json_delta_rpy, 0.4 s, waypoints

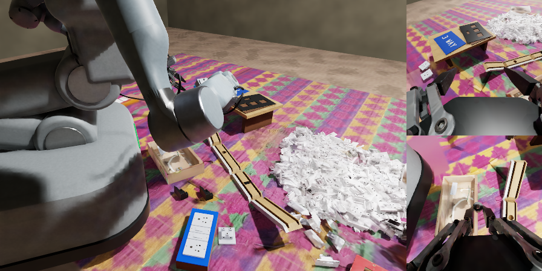R 256 72 123, -13 53 -84, 98 21 -2, 21. L 303 343 218, 78 -20 -60, -26 -96 -3, 101. Camera -5 -793 663, 28 81 -51, 95 -32 0

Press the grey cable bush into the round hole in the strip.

{"right": {"position": {"x": 102.4, "y": 3.4, "z": -11.7}, "rotation": {"roll": -8.3, "pitch": -2.1, "yaw": -6.9}, "grip": 0.00}}
